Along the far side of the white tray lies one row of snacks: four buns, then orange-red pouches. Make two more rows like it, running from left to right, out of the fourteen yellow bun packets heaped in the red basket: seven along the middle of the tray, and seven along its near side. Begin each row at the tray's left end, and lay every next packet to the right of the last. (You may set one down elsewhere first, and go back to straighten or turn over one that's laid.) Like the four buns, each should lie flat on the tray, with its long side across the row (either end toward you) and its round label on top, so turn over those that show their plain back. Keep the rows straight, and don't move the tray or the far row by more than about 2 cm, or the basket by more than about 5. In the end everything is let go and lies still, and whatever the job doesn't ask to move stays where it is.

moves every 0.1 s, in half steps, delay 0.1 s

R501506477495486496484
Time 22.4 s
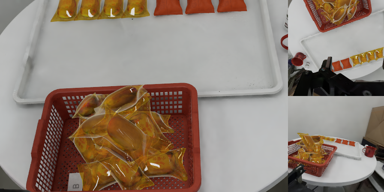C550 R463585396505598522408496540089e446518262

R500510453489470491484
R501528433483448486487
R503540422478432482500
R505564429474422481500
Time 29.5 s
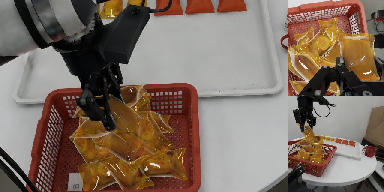C550 R467665372521595476475481405049e454518304

R505498504
R502500504
hold
hold
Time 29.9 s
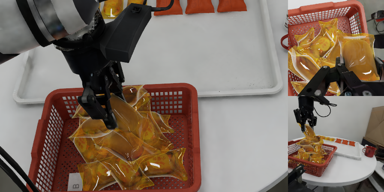C550 R468664372521595476474481405049e455518304

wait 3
R496478523502500510490
R493456546505500519490
R487436593508498538490
R488424630512498551490
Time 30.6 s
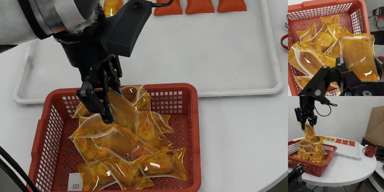C550 R466662376515596476475480405049e455518305

R488434659516496562490
R490454674517496564490
R492486678516496562490
R492512678514496561490
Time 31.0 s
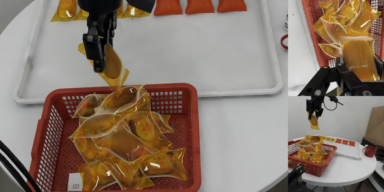C550 R462650397484598486482483403049e457520309

R489546678514494564490
R490570681516494568490
R491608670518496572490
R493636658520496573490
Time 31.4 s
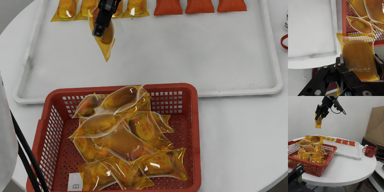C550 R459651421452587494489487401049e463530327

R498664636521498572490
R498678621519498571490
R498682605517498564490
R499678595517500558490
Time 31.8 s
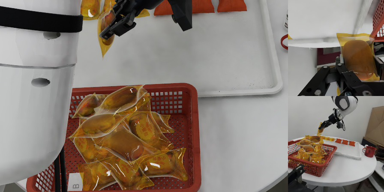C550 R457671438423564501494495400049e477555347

R501658571512500539490
R504636548506500521490
R504600529502500507490
R502568520
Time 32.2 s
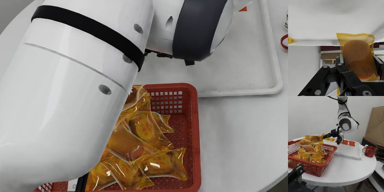C550 R456692447412546506494500400049e487584355

R500544513
R502534504
R503530497497496495539
R504528493495496496539
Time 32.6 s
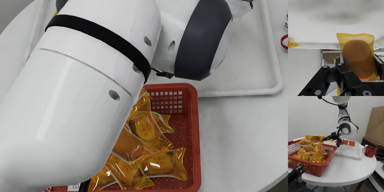C550 R457696450411545507493502400049e487592356

R512524486494496495539
R521522484494496495532
R532518480494498495523
R542516475494498495514
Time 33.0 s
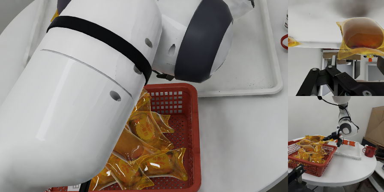C550 R458695451411544508493503400078e488593355

R539518472492496494505
R533520473492496494500
R530506473491494480485
R532492474490494468485
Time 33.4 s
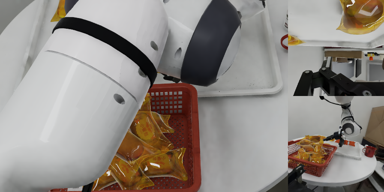C550 R463694450410543509491503400087e489592354

R536492473488496443487
R540498471484498422500
R538506464480502408500
R537508458480502402500
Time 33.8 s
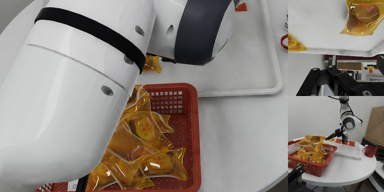C550 R468692452421561509493504400073e486583355

R537514453481504407500
R541520448485506412500
R535520448487506437500
R531516450491506461500
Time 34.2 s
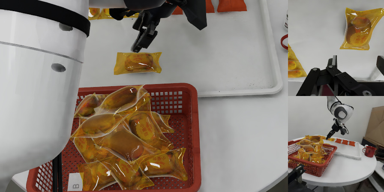C550 R470693452452587505494502400073e472568356

R530510457494506476500
R535508464494506485500
R531504469494506485500
R525502474495504488500
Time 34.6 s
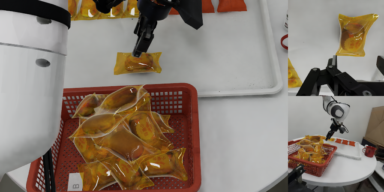C550 R472695449460591504493501400073e468564356

R514500477495504491500
R504500483497502495500
R501502490
R498502496
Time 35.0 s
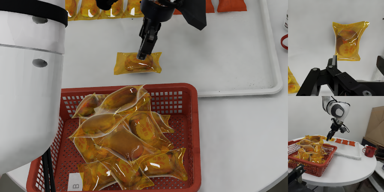C550 R474695446463593503491500400073e468562355

hold
R500504503
R500502503
R502502504
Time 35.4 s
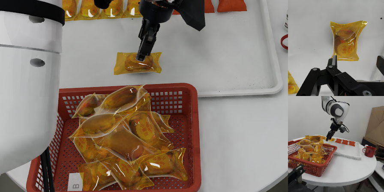C550 R474694446464593503491500400073e467562355

R502502504
R499502504
R499502504
R499502504
R499502504
R499502504
R499502504
R499502504
R499502504
R499502504
R499502504
R498522522499500489500
R498542537498500475500
R491568536498500475500
R483588530498500480500
R483592520499502489500
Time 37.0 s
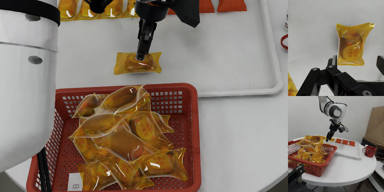C550 R473699449471596502492500400073e464565357

R494590513498502493500
R505566509
R507544511
R507520511501502498460
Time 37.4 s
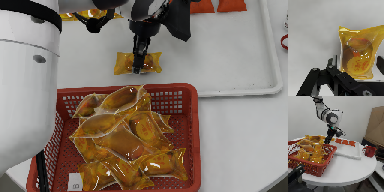C550 R470711450475597501492499400073e462574360

R506506508501502498460
R506498505501502498460
R506496502501502498460
R506496499501502498460
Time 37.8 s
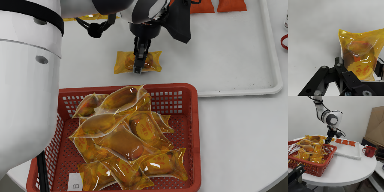C550 R470712451475597501492499400050e462576361

R505498497501502498460
R504496495500502500460
R504496493500502500460
R502494491
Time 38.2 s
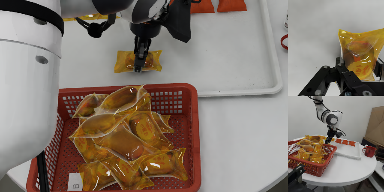C550 R470712451475597502492500400049e462576361

R503494490
R503492490
R502492488
R503480484
R504470480
R506438487
R509408489
R507418488
R507436480
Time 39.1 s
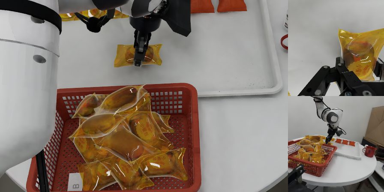C550 R471707453476597504492502400049e462573360

R504464470493500502490
R503484466493500502490
R501492467493502502490
R502492470494502501490
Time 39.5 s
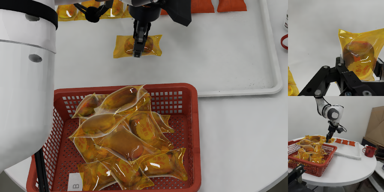C550 R471702454476597504492502400049e462569359

R502488476
R500486484
R499486492
R500492497
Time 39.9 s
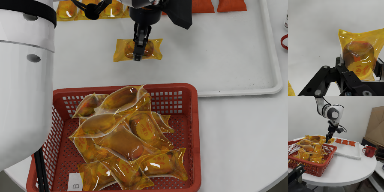C550 R471701450476597502491500400049e462567358

hold
R500504503
R500506503
R502506504
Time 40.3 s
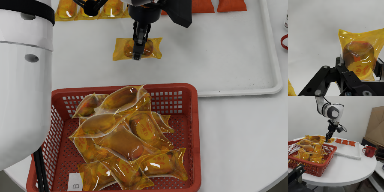C550 R471700450475597502491499400049e462566357

R501506506
R501506506
R501506506
R501506506
R501504506
R501504506
R501504506
R501504506
R501504506
R502502507
R502502507
R501500506
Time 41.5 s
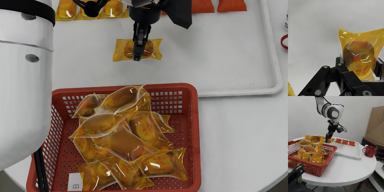C550 R471700450475597502491499400049e462566357

hold
hold
hold
hold
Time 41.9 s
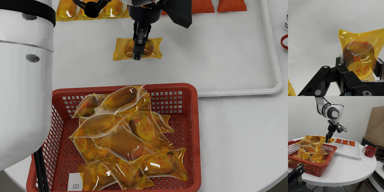C550 R471700450476597502491500400049e462566358

hold
R481488510498516499490
R461476522495532496490
R428478539495556493490
R401482553493572489490
R385488557493584489490
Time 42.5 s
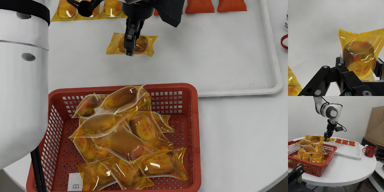C550 R466699454477597504473497404049e458567358

R379494561495590491490
R387500564498592493490
R397504565499592494490
R400506567503592497490
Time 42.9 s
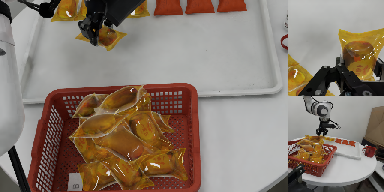C550 R447697462485599508434496425049e444568358

R400508570505594497490
R396508575507596498490
R392510577508596499490
R396524575510590501490
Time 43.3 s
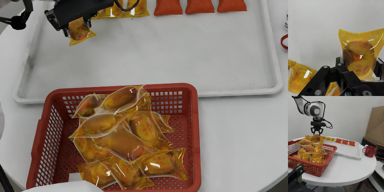C550 R431697471493599514407498463049e432575358

R401538572510584503490
R435560553507558504490
R466576537503534503490
R492570525500516503490
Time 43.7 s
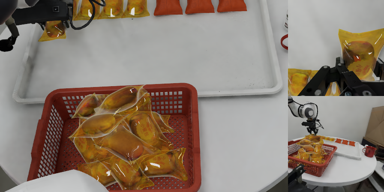C550 R417701479500598520400500500049e423588358

R506556518500508503490
R506534515
R503518513
R497506510499502504514
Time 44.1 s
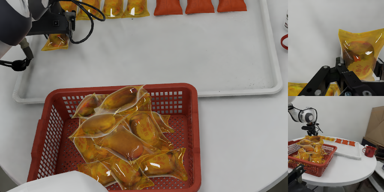C550 R417711480501598521400500505049e424598359

R496500507499500504513
R497498503497500503513
R499498502497500503508
hold
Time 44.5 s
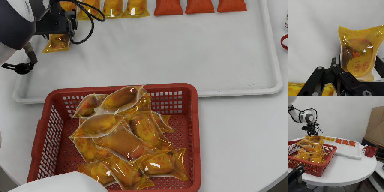C550 R417711482501598522400500505062e425600359

hold
hold
hold
hold
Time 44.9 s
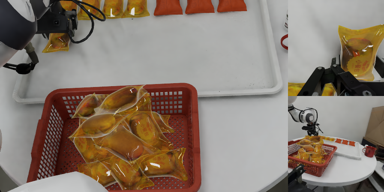C550 R417711481500598521400499506062e425600359

hold
hold
R502490488
R504478480
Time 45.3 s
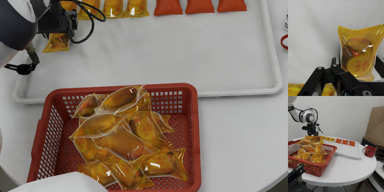C550 R417711482500598521400499506062e425600359

R509446471496492499500
R514414465493488499500
R524378447482470500514
R533354429470454501514
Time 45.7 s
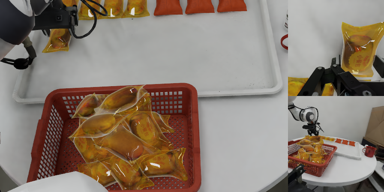C550 R418706482499598520400499501063e425596359

R545344408461434504512
R556342395455424507500
R562360385454416514500
R566378380456414518500
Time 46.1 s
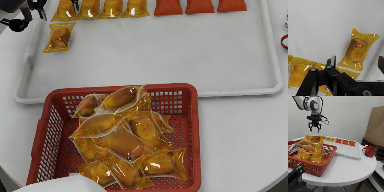C550 R425685474494600501404495471076e430580359

R571408377460412524500
R576430374461412528500
R582454370463414532500
R587468367465416536500
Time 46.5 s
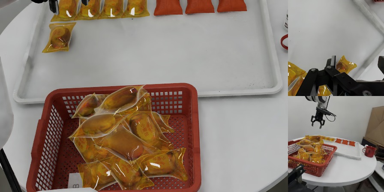C550 R437671458486596476427474437076e441571359

R592480368468418541500
R594486368469420547500
R596486366471422551500
R597488368471424554500
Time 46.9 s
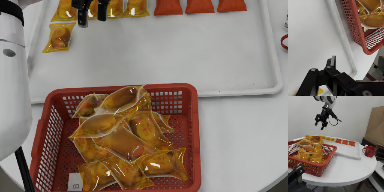C550 R452669439480586452466448422076e452570359

R595494371473430558500
R593500372474432562500
R567518384481448551500
R546530398486460538500
